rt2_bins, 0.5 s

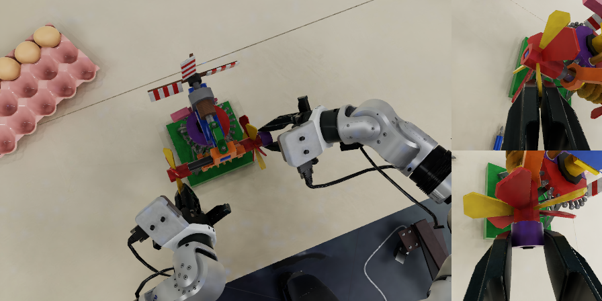R 337 -88 110, 31 73 -61, 87 5 49, 24. L 298 66 116, 86 -8 -51, 20 -85 49, 2. Camera 141 53 829, 26 -9 -96, -33 -94 0

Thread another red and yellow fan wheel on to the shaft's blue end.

0 128 128 128 128 128 128 255 128 127 128 127 128 129 255
